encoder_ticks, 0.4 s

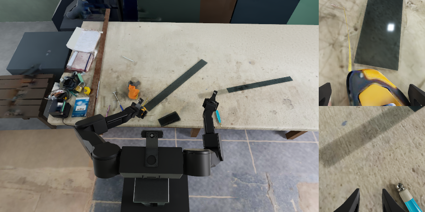R joints -21 26 7 -83 -20 -26 59, 533 -414 88, 65 -29 -71, -39 -92 2, 25. L joints 48 -37 -81 92 62 19 -29, 489 108 38, 55 -41 -72, -59 -80 0, 87. Camera -190 -35 1278, 50 1 -87, 2 -100 0
1804,2347,2132,1099,1816,1753,2720,25,2594,1623,1121,3092,2749,2268,1716,87

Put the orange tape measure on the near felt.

1927,2464,2031,987,1683,1865,2721,32,2584,1629,1112,3086,2748,2269,1714,85
